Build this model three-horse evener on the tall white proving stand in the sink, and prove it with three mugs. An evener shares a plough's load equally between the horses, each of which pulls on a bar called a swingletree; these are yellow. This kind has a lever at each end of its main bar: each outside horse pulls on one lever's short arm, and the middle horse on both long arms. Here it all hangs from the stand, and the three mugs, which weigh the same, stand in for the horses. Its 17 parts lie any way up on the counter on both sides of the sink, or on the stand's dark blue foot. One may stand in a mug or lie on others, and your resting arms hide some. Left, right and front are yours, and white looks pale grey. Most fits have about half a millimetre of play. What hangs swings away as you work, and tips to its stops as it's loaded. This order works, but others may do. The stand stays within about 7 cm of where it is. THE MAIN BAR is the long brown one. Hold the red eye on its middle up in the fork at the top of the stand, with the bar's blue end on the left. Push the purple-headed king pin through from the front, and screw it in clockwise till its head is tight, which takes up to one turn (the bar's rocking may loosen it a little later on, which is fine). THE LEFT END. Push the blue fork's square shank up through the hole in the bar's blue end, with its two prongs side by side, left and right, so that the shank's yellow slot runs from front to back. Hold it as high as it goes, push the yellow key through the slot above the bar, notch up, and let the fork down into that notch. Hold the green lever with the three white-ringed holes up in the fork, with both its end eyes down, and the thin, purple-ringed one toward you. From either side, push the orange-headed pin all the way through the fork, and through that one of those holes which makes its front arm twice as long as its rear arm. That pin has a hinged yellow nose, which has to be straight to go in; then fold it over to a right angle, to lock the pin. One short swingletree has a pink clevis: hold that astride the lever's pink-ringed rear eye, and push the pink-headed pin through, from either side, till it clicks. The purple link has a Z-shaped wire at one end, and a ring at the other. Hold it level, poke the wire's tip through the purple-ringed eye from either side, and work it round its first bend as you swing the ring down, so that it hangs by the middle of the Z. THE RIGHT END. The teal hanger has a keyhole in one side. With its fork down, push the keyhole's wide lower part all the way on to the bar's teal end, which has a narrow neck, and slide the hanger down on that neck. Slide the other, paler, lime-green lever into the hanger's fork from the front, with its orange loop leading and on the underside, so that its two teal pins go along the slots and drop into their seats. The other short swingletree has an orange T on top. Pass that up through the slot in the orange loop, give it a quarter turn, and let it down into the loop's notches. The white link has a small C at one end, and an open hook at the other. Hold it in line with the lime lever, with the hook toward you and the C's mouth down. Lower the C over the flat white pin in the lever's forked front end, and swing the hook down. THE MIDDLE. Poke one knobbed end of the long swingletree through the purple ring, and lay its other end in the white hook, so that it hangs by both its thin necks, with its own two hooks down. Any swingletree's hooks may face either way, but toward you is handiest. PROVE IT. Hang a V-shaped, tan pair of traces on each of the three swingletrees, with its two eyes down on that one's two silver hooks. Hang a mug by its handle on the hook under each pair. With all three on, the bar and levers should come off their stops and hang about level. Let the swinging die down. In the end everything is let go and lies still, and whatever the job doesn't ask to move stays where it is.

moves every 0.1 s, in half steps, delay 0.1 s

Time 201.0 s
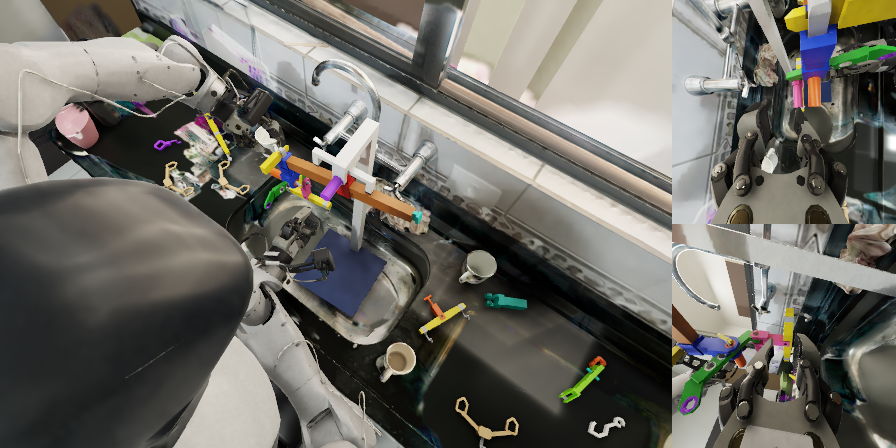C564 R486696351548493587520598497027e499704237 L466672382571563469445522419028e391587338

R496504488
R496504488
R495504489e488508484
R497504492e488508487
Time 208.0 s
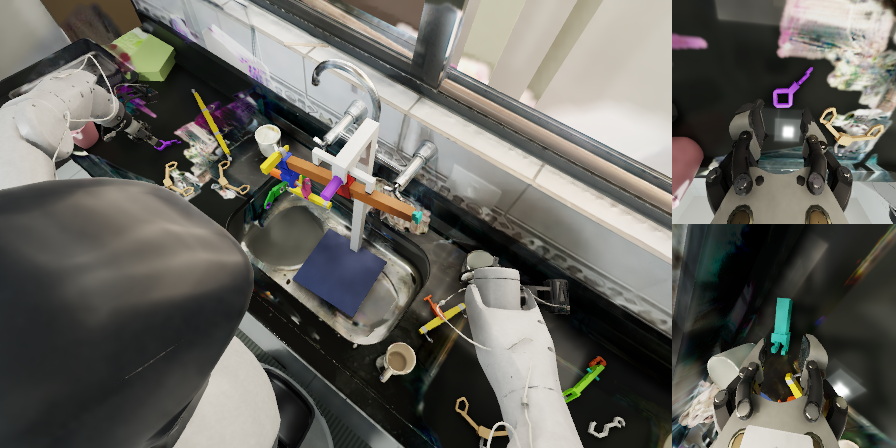C564 R601719304545586523497527404047e557632225 L360726431524594523583493445047e368625351

hold
hold
hold
L504520505498498501500
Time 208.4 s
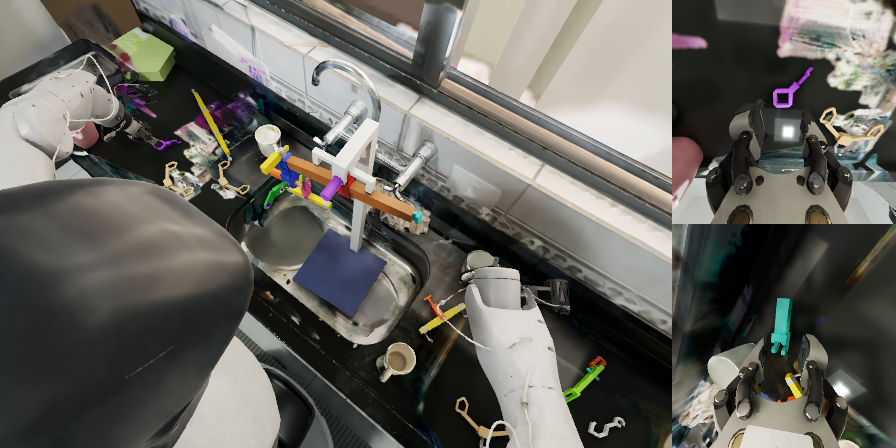C564 R601719304545586523496527404047e557631225 L360726431524594523583493445047e368625351

L506540508497496502500
L507540507
L506530505
L504518505
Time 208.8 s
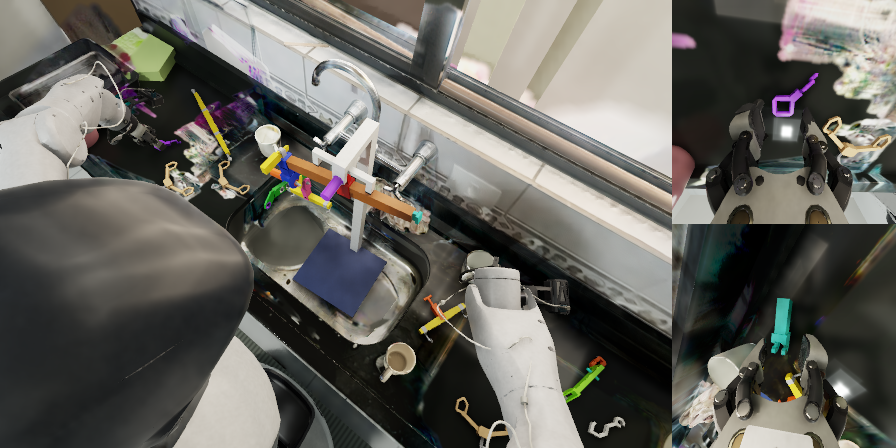C564 R601719304545586523496527404047e557631225 L361732432523595523584493447047e370631352

L503510500
L504506502
L504506502e493510497
L504504502500500500477e493508497
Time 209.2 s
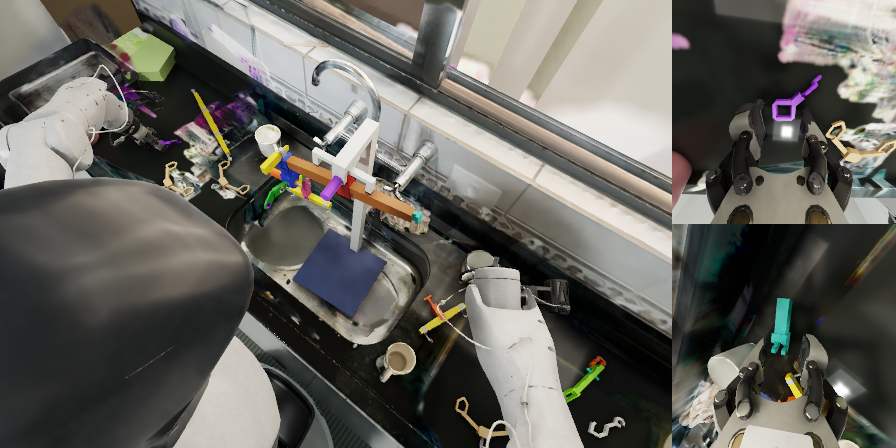C564 R601719304545586523496527404047e557631225 L361734432522595522584493446047e371634353

L501502502500500497477
L501500502500500500485
L498500501500500500494
L500500500500500500494
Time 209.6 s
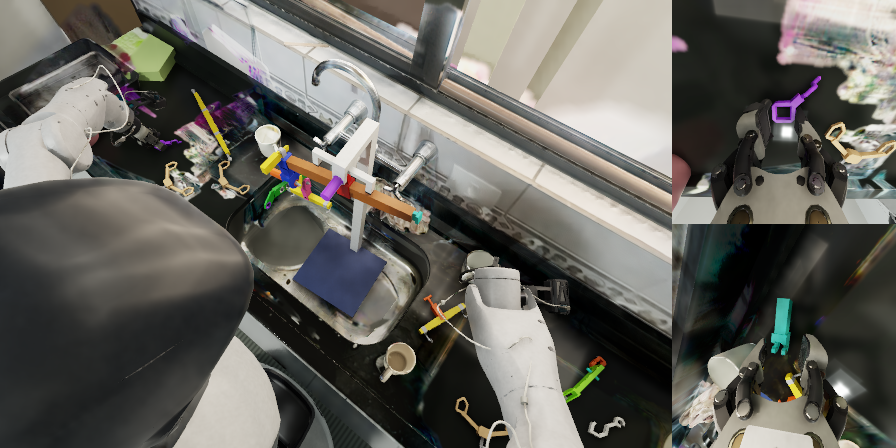C564 R601719304545586523496527404047e557631225 L361735433523595522584492446030e370635352

L500502500500500500494
L500500500500500500471
hold
hold
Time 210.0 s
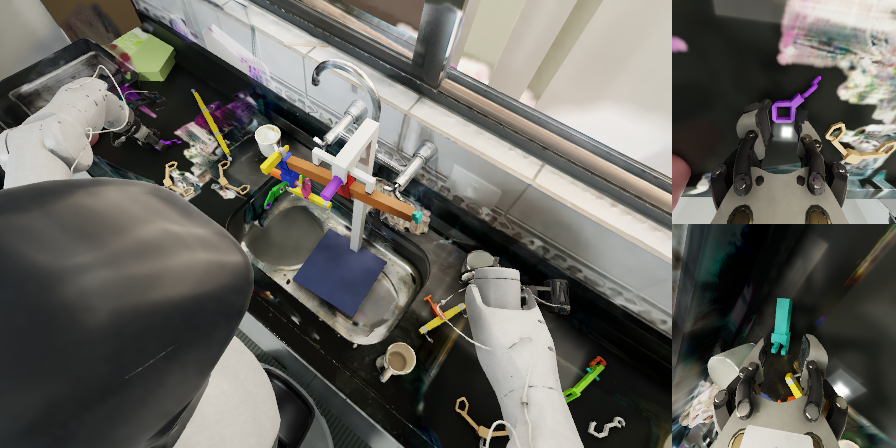C564 R601719304545586523496527404047e557631225 L361735433523595522584492446030e370635352

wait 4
L500480500
L500460500
L500448503
L501448502
